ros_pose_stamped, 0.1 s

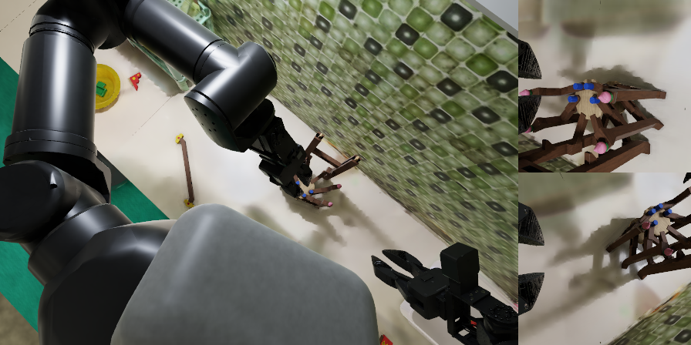R 280 -239 184, 6 45 -89, 88 -44 -17, 28. L 279 3 199, 6 -51 -86, 99 14 -1, 15. Camera 160 37 851, 11 10 -99, 67 -74 0
right_pose: {position: {x: 0.2803, y: -0.2395, z: 0.1836}, orientation: {x: -0.837, y: -0.493, z: -0.144, w: 0.186}}
right_gripper: {position: 0.0279}
left_pose: {position: {x: 0.2794, y: 0.0032, z: 0.1991}, orientation: {x: 0.632, y: 0.727, z: -0.178, w: 0.198}}
left_gripper: {position: 0.0154}

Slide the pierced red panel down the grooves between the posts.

right_pose: {position: {x: 0.2403, y: -0.2936, z: 0.1592}, orientation: {x: -0.892, y: -0.409, z: -0.125, w: 0.147}}
right_gripper: {position: 0.0204}
left_pose: {position: {x: 0.2794, y: 0.0032, z: 0.1991}, orientation: {x: 0.633, y: 0.727, z: -0.178, w: 0.199}}
left_gripper: {position: 0.0151}
